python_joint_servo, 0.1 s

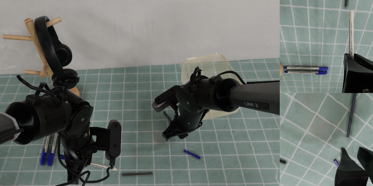R joints 37 122 -76 -4 40 5, 339 -68 42, 10 0 -99, 55 -83 6, 24. L joints -31 96 -50 8 53 56, 236 190 104, -2 12 -99, -100 1 3, 8. Camera 35 38 641, 60 2 -80, -1 -100 -4
right.servo_j([0.639, 2.135, -1.320, -0.064, 0.697, 0.086])
right.gripper.move(0.024)
left.servo_j([-0.533, 1.676, -0.876, 0.145, 0.922, 0.969])
left.gripper.move(0.008)

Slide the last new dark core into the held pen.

right.servo_j([0.658, 2.158, -1.379, -0.138, 0.765, 0.222])
left.servo_j([-0.495, 1.635, -0.862, 0.150, 0.926, 0.993])
left.gripper.move(0.000)
